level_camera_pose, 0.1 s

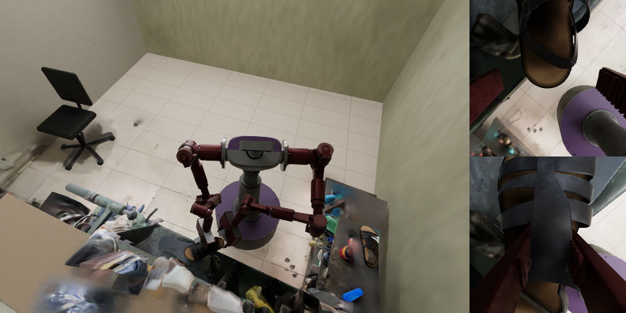R -181 1420 475, -19 96 -19, -42 9 90, 26. L -71 1398 506, -40 90 -15, -36 -1 93, 92. Base. Camera 1516, 0 79 62, 100 0 0
R455855369481596481458509590026 L482849376460590485464499593092 B500500500

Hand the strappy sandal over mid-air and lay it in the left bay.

R455855369481596481458509590000 L482850376460591486465499594092
